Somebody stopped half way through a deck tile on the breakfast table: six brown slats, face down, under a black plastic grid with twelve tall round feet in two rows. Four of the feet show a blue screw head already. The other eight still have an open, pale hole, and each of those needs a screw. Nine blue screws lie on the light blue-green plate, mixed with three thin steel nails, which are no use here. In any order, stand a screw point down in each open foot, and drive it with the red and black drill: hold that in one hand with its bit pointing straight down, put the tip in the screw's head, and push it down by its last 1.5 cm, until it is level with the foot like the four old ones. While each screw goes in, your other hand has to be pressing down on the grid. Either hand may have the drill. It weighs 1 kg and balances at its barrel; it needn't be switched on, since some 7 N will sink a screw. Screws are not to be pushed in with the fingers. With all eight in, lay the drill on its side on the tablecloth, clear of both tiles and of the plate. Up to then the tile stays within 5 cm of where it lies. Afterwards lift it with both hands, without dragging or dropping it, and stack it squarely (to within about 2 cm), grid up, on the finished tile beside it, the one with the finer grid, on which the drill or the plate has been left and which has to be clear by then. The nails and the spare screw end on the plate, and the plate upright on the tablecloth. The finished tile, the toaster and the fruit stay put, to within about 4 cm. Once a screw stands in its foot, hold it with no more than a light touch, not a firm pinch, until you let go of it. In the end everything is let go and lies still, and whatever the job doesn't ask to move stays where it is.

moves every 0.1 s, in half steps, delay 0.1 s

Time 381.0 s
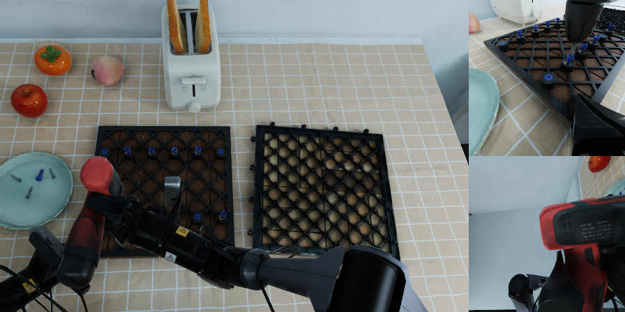C562 R453658312408495538492599492050 L443708310559547566574502433002

R504628495477500460490 L494520492491500505500
R505626493477500462490 L494520492491500505500
R505624493477500462490 L494520492491500505500
R505624493478500464490 L494520492491500505500
R506626494478500464490 L494520492491500505500
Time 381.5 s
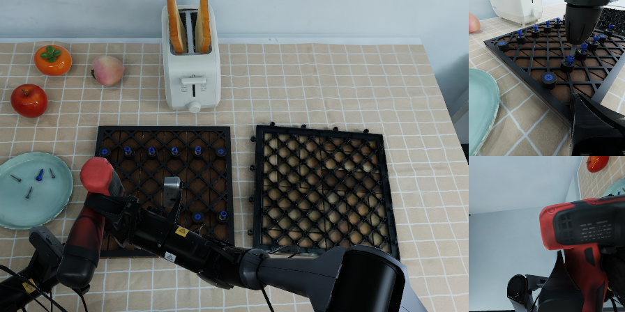C562 R452659312407496538492599492050 L443708310559547566574502433002

R504618495481500465490 L494520492491500505500
R504610495483500468490 L494520492491500505500
R503602494485498472490 L494520492491500505500
R502594495487498475490 L494520492491500505500
R503588496488500477490 L494520492491500505500
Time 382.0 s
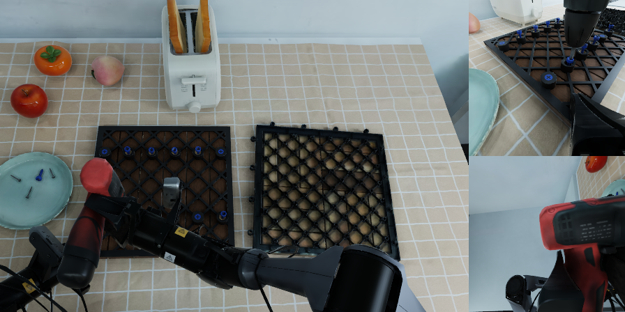C562 R452660312407497538493599492050 L443708310559547566574502433002

R501578497490500481490 L494520492491500505500
R501570497491500482490 L494520492491500505500
R501564497492498486490 L494520492491500505500
R501556497493498488490 L494520492491500505500
R501546497494500489490 L494520492491500505500
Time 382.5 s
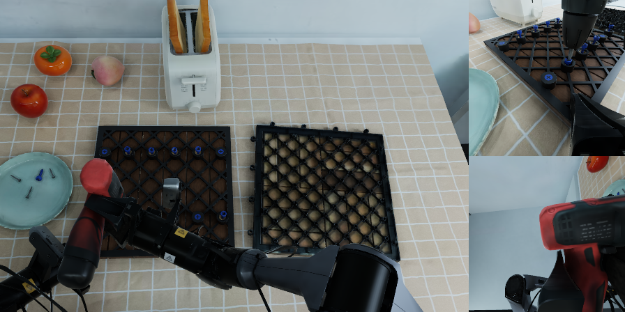C562 R452661312407495538492599493050 L443708310559547566574502433002

R501536497495500491490 L494520492491500505500
R501526497497498495490 L494520492491500505500
R499526498496498493490 L494520492491500505500
R499528498496498493490 L494520492491500505500
R498528496496500493490 L494520492491500505500
